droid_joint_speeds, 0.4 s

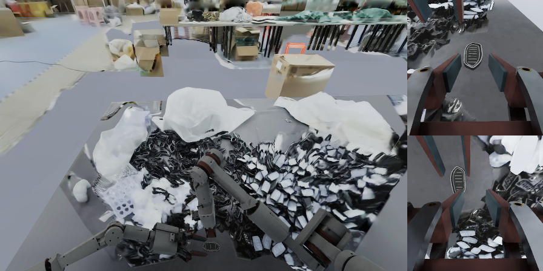R joints 140 -101 -137 -77 26 124 -38, 419 -34 74, 0 -14 -99, 100 2 0, 33. L joints -90 -68 143 -107 -58 43 54, 381 -1 18, 1 -87 -48, -100 -2 0, 42. Torso joints 601. Base. Camera 113 0 785, 76 0 -65, 1 -100 1

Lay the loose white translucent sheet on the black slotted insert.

[0.17, -0.09, 0.20, 0.49, 0.05, -0.43, -0.03, 0.48, 0.06, 0.36, -0.17, -0.39, -0.20, 0.08, -0.05, 0.44, 0.000, 0.000, 0.000, -0.003]
